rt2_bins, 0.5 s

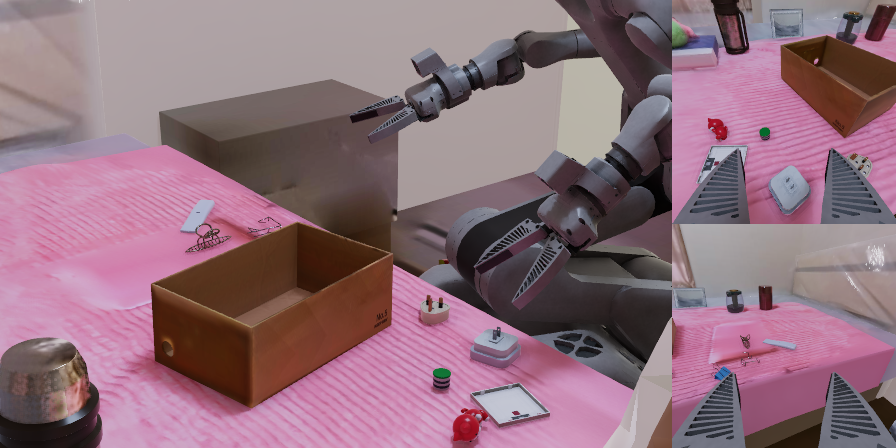R 341 -272 162, 93 -3 -37, -2 -100 3, 119. L 357 444 132, 75 2 -66, 4 -100 2, 110. Camera 1016 1764 833, -27 -88 -38, -96 29 0

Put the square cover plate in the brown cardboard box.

0 128 128 128 128 128 128 2 133 182 110 125 184 132 19
